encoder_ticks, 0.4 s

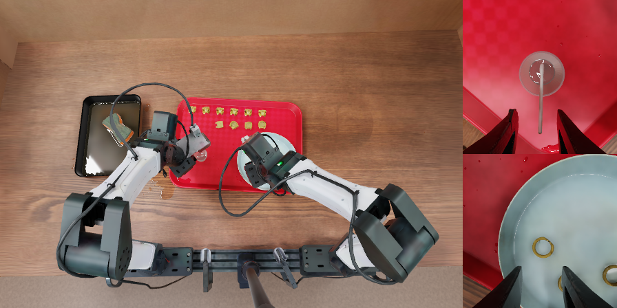R joints 43 92 48 -27 4 16, 250 -39 65, 30 16 -94, 42 -91 -3, 34. L joints -10 90 46 -30 11 42, 288 163 58, 21 -25 -94, -80 -60 -2, 34. Camera 15 30 928, 31 1 -95, -2 -100 -1
2537,3094,2598,1740,2099,2234,34,1931,3074,2568,1701,2178,2523,34

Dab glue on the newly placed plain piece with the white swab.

2537,3094,2598,1740,2099,2234,35,1929,3088,2575,1697,2187,2529,35
